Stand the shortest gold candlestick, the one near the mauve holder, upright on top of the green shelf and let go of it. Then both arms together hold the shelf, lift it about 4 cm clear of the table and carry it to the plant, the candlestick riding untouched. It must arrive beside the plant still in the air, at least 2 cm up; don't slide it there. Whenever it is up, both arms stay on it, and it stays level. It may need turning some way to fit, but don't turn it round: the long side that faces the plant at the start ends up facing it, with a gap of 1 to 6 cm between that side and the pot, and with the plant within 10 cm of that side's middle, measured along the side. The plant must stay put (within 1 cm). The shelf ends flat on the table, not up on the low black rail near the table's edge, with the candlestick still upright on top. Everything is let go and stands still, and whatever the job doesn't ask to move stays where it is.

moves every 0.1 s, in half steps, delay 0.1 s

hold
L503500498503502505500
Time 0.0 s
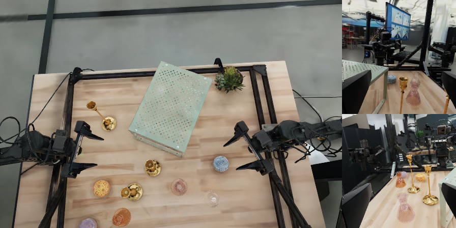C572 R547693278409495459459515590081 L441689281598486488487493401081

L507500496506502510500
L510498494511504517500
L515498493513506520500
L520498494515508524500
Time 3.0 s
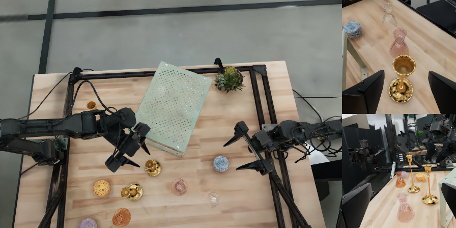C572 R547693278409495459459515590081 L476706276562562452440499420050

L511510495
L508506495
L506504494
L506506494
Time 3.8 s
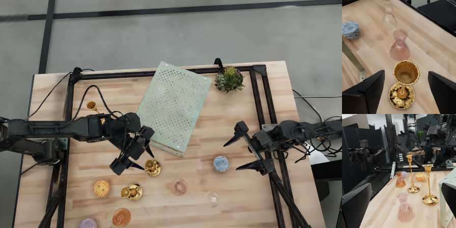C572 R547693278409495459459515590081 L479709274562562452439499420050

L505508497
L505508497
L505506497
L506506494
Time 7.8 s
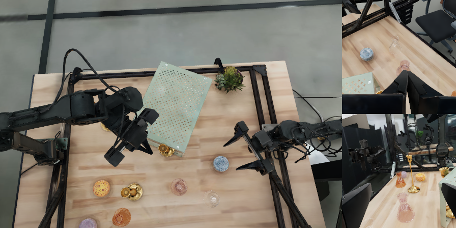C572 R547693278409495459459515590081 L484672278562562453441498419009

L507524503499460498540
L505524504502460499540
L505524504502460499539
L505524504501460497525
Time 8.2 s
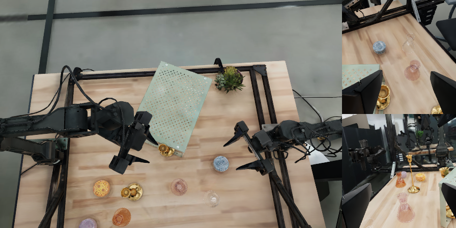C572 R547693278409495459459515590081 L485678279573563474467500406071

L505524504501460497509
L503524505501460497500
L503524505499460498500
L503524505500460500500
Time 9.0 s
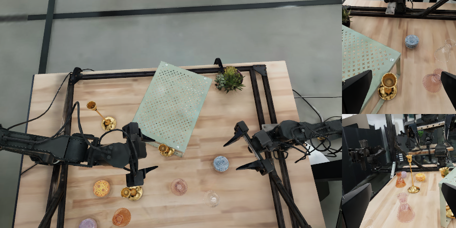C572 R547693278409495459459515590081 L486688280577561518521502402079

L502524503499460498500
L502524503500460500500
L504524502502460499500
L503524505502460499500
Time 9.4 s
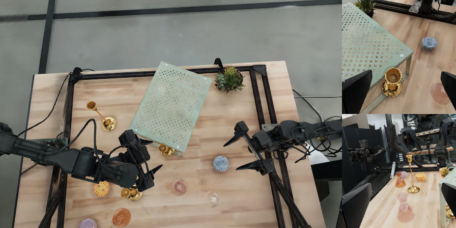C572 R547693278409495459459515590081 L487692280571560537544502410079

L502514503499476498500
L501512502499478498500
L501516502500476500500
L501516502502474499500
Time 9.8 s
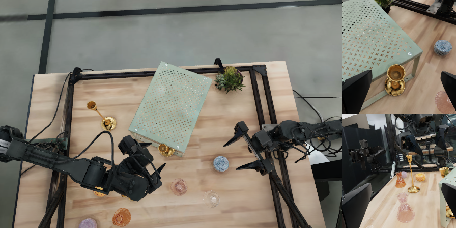C572 R547693278409495459459515590081 L487696281562559552563502422079

L502512503501476497500
L501514502500478500500
L501512502499480498500
L501510502500482500500
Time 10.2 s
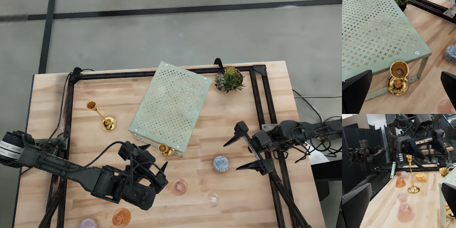C572 R547693278409495459459515590081 L487699281553559561574502433079

L501510502500484500500
L500510500500484500500
L500510500502484499500
L500510500500486500500
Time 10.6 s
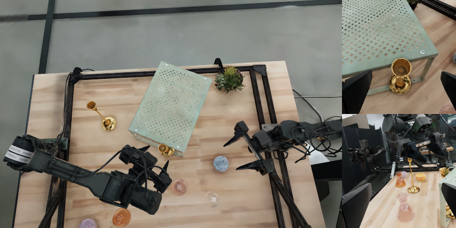C572 R547693278409495459459515590081 L487701281546558567582502442079

L501510502500486500500
L501506502499490498500
L500506500499488498500
L500506500500486500500
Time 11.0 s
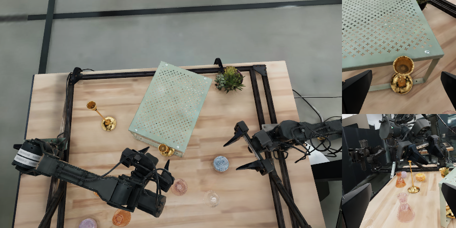C572 R547693278409495459459515590081 L488702281541558570586501449079

L501508502500486500500
L503508501502486499500
L503508501501486497500
L500506500499488498500
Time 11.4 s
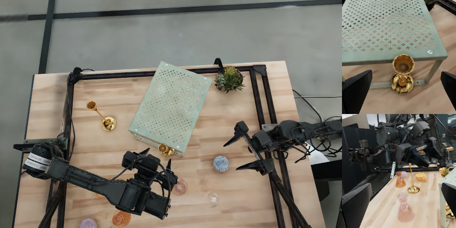C572 R547693278409495459459515590081 L487704282533557575591502459079

hold
hold
hold
hold
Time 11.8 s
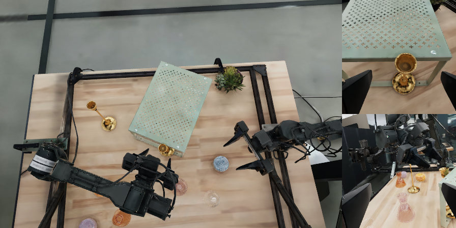C572 R547693278409495459459515590081 L488705282532557576592501461079

hold
hold
L503512505506498498470
L505520508510498496470
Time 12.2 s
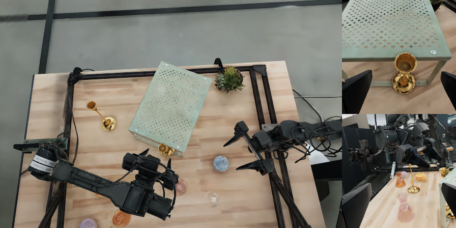C572 R547693278409495459459515590081 L488705282531557576592502461074

L508524512511496495481
L506522510510496496500
L506518510510496496500
L506516510510498496500
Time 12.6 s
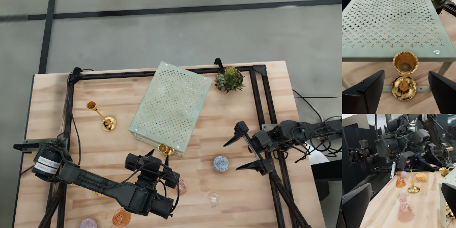C572 R547693278409495459459515590081 L489710284531550581593502463051

L504514510508498497500
L504514510508498497500
L504512510505498497500
L503510508505498497500
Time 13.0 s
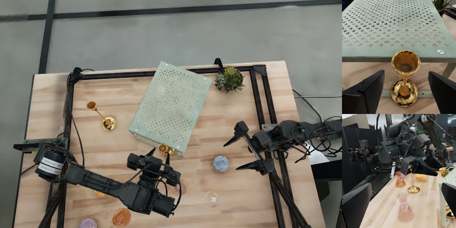C572 R547693278409495459459515590081 L490712286531545584593502464051

L503508505
L503506505504498500500
L503506505
L503506508
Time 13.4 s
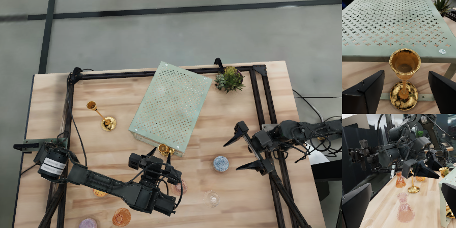C572 R547693278409495459459515590081 L490714287531543585594502465051

L503506508
L502506506
L502506506
L503506508
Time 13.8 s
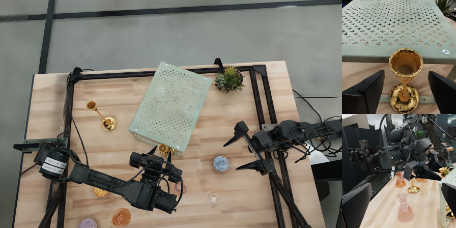C572 R547693278409495459459515590081 L491715288531543585594502465051

L503506508
L503506508
L502504506
L503504505
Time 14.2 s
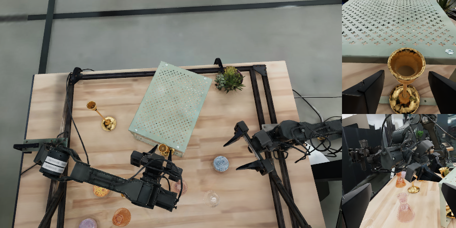C572 R547693278409495459459515590081 L491717290531543585594502465051

L502502503
hold
hold
hold
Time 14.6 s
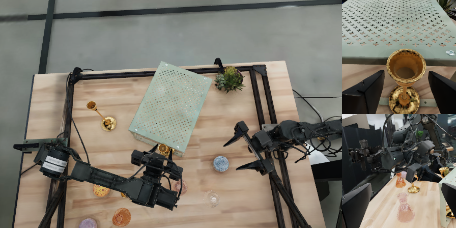C572 R547693278409495459459515590081 L492717290531543585594502465051

L500500500502500499460
L500502500502500499460
L500500500500500500461
L498500501500500500477
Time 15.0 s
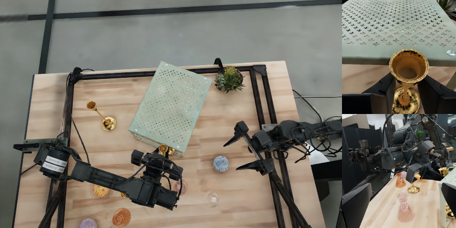C572 R547693278409495459459515590081 L492717290531542585594501465024

L500500500500500500477
L500500500500500500477
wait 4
L497490495
L495476489497500502490
L493456478488506503490
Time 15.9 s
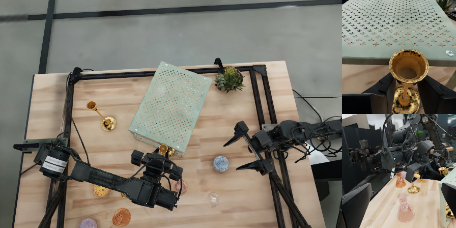C572 R547693278409495459459515590081 L492716289531543585594502465024

L491440475480512506490
L490426469479524508490
L488418467480532510490
L490410469490538506490
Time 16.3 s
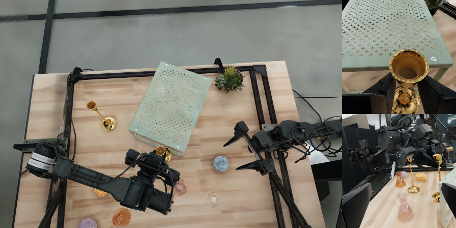C572 R547693278409495459459515590081 L489701283539556573588502452024

L493406471496540500490
L495404482500540500490
L498406489500542500490
L503408505500542500490
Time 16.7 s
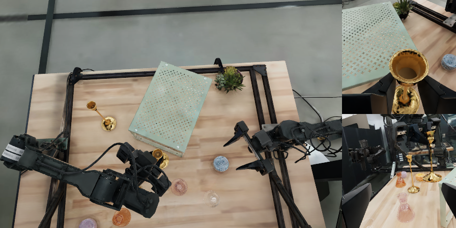C572 R547693278409495459459515590081 L489685279554558560573502432024

L508412512500542500490
L504446510500524500490
L501482502500508500490
hold
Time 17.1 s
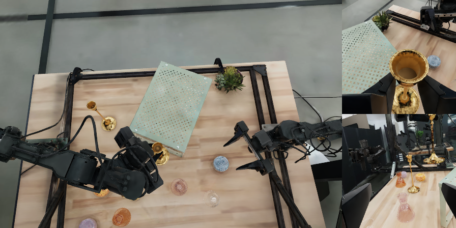C572 R547693278409495459459515590081 L490672281566559546557501418024

hold
hold
hold
L504502507
L515506524498504504490
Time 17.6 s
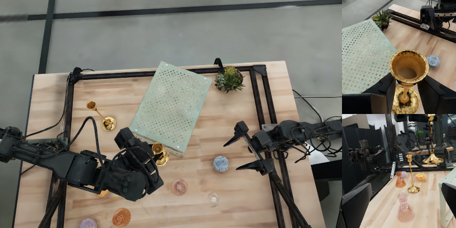C572 R547693278409495459459515590081 L490672281566559547557501418024

L526512552494508506490
L536518579493514507490
L539518598494518506490
L538512616498520504490
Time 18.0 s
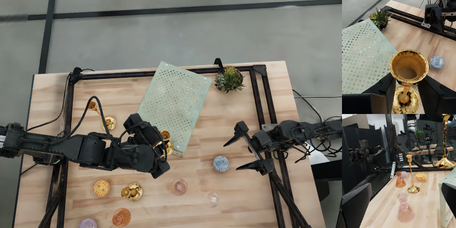C572 R547693278409495459459515590081 L496675296567564538550500413024

L532506624500522500490
L523500625501524494490
L512494623505524492490
L502492608508520490490
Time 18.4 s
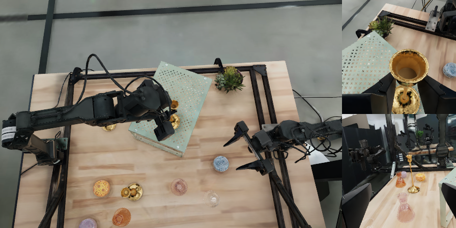C572 R547693278409495459459515590081 L501676321573562528536499407024

L496490583509514492490
L496494550506508494490
L497496518
hold
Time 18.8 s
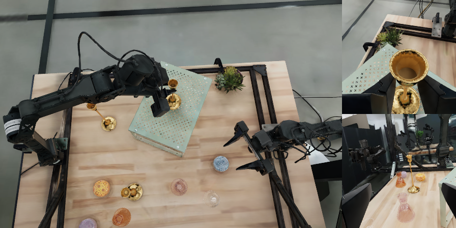C572 R547693278409495459459515590081 L501675333577558525530502405024

hold
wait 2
L499504498
L500506500
L500510500
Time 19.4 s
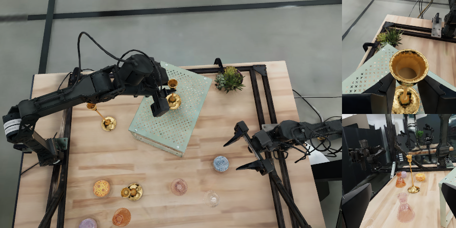C572 R547693278409495459459515590081 L501676333577558525530502405024

L501510502
L500510500
L500510500
L500510500
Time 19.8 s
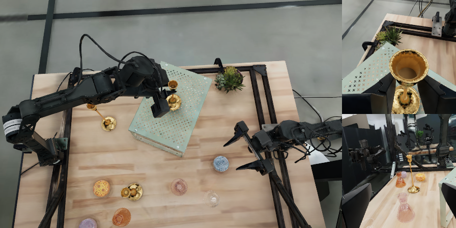C572 R547693278409495459459515590081 L501678333577558525530502404024

L500510500
L500508500
L500508500
L500508500
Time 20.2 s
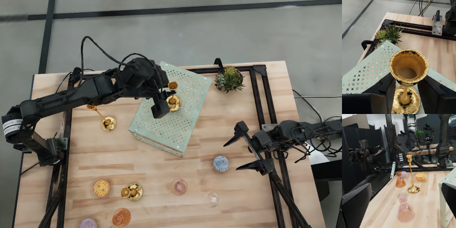C572 R547693278409495459459515590081 L501680333577558525530502404024

L500506500
hold
hold
hold
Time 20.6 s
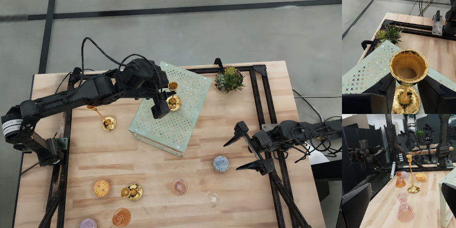C572 R547693278409495459459515590081 L501680333578558525530502404024

hold
L500502500498502501540
L500500500498500501540
L500498500500500500540
L500494500502500499532
L496496498500500500517
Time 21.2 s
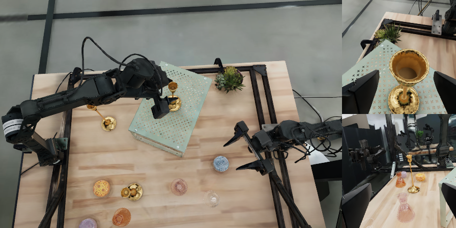C572 R547693278409495459459515590081 L501680333578558524529501404072

L491496496500500500508
L461474487
L431456478
L411438472
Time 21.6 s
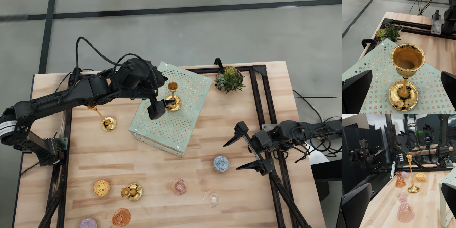C572 R547693278409495459459515590081 L494675331578558525530501404079

L407438469
L442462483
L480488494
hold
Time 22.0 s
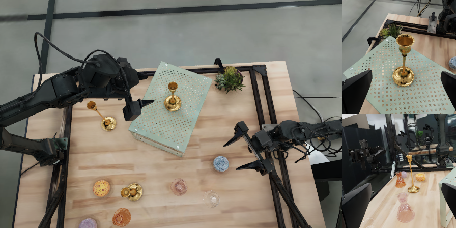C572 R547693278409495459459515590081 L482667327578558525530501404079

hold
hold
hold
L503504505499502503500
L512516523500508507500
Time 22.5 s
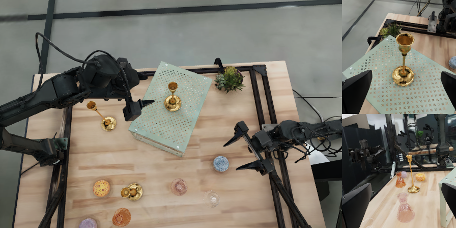C572 R547693278409495459459515590081 L482667327578558524529501404079

L520534549502514511500
L525552572502520515500
L523570592501526516500
L514578607499530513500
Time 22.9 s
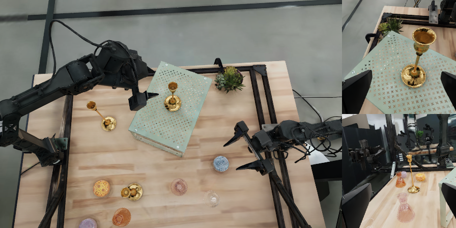C572 R547693278409495459459515590081 L486677341574565515516504401079

L503586617495530508500
L491588620494530502500
L478588618493528497500
L469582608495524492500
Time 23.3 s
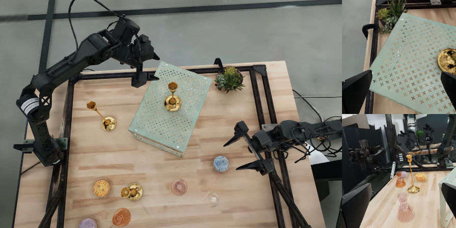C572 R547693278409495459459515590081 L485696365574567496495499400079

L466568588495518489500
L471552566497512488500
L480532539497506492500
L491512515
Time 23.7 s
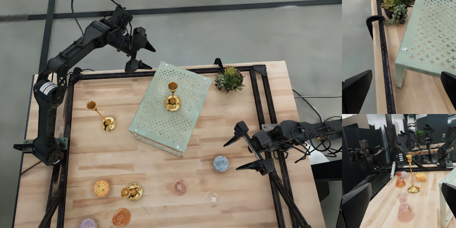C572 R547693278409495459459515590081 L479707379578561488487497401079

hold
hold
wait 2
R498500501499500498500
R497500502497502492500
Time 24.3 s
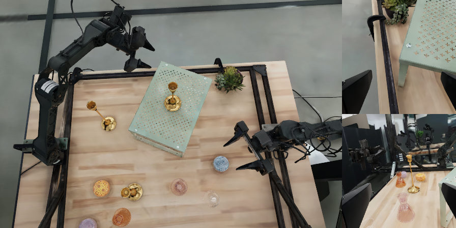C572 R547694278409496459459515590081 L479707379578561487486497401079

R492498503493504485500
R489496505489508476500
R484496508485512469500
R480498510484514463500
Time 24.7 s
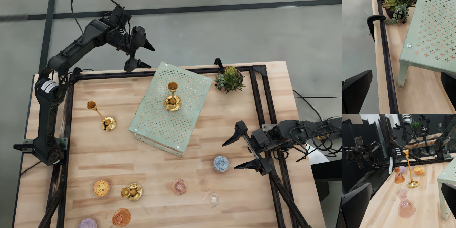C572 R545693279407507463467527590081 L479707379578561487486497401079

R476502511483518459500
R473502510484520456500
R470504512486526452500
R467506512488530451500
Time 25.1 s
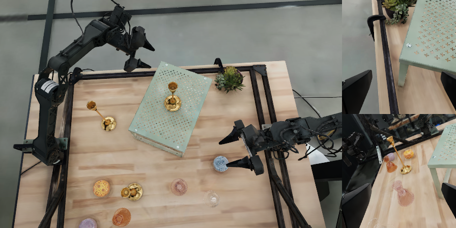C572 R540694281409532474490544589081 L479707379578561487487497401079

R466506510489532453500
R463510509492536453500
R464512506497538454500
R464516506501540457500
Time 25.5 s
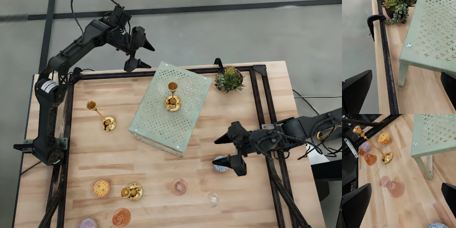C572 R532698282422562493528545585081 L479707379578561487486497401079

R464514506506542461500
R464516504511540465500
R464516499514538470500
R465518497517536475500
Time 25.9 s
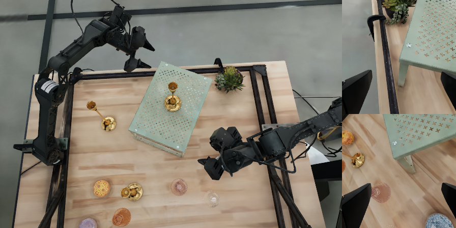C572 R525701283441579517560528575081 L479707379578561487486497401079

R466518495520536480500
R468516494523532483500
R470514493523526488500
R471516492521522492500
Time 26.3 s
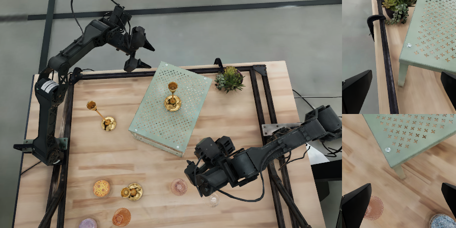C572 R519705282457581541577509563081 L479707379578561487486497401079

R476516492520518494500
R480514491518514495500
R484510494515512498500
R488506496512508500500
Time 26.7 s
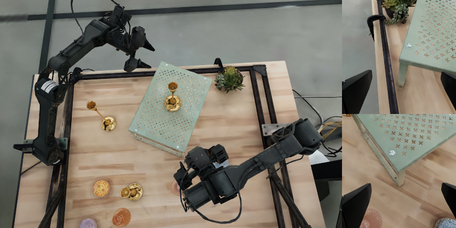C572 R515707280464576554583499556081 L479707379578561487486497401079

R492504498506504501500
R496502498
hold
hold
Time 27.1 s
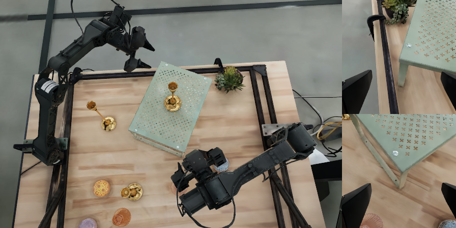C572 R514708280465574557584498554081 L479707379578561487486497401079

hold
hold
R498512501500504500460 L503512501500500500460
R497522502500506500460 L509524499500500500460
R498526504499506498472 L509532499500500500472
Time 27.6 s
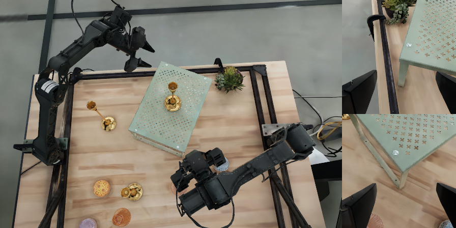C572 R514710280467574558585497552049 L480709379578561487486497401049

R496526505499504498491 L507528500500500500491
R495524508500504500500 L509526499
R495526508500504500500 L512526500
R494524509500506500500 L513528499
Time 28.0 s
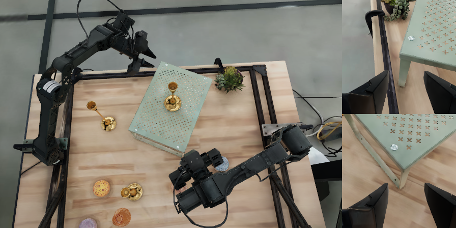C572 R513714281468575559586497550041 L481714379578561487486497401040

R495522508499506498500 L511528498
R499514506 L506516498
R497512507 L507514500
R495514508500502500500 L511516498
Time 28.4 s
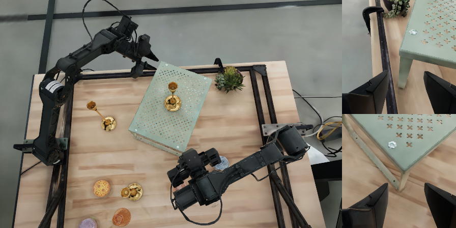C572 R512718283471575559588497547041 L483718378578561487486497401040

R496516509 L512518500
R496514509500504500500 L511516498
R495512508 L509512499
R495510508 L509510499
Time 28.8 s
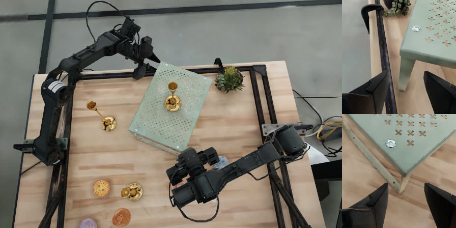C572 R511721284472575560589497546041 L485721378578561487486497401040

R497508507 L506510498
R499508506 L506508498
R499508506 L508508497
R496508505 L507508500
